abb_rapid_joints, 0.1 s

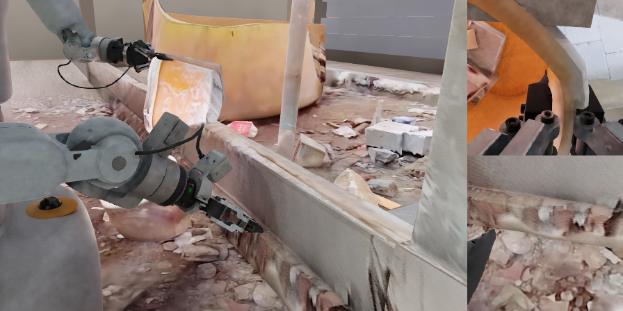R joints -87 68 24 116 19 -29 5, 422 -214 274, 80 13 -59, 16 -99 0, 92. L joints -80 -18 166 -97 -153 9 61, 465 340 504, 72 -68 -13, -5 -24 97, 10. Camera 128 -768 611, 41 85 -32, 90 -44 1
T_ROB_R: MoveAbsJ [-87.1,68.0,24.1,115.6,18.5,-29.3,5.3], vmax, fine, tool0;
T_ROB_R: g_MoveTo 92.2;
T_ROB_L: MoveAbsJ [-79.8,-17.7,166.4,-96.6,-153.1,8.9,60.5], vmax, fine, tool0;
T_ROB_L: g_MoveTo 9.7;

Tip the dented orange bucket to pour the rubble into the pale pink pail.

T_ROB_L: MoveAbsJ [-74.3,-8.1,163.7,-94.4,-150.3,5.5,67.4], vmax, fine, tool0;
T_ROB_L: g_MoveTo 0.0;
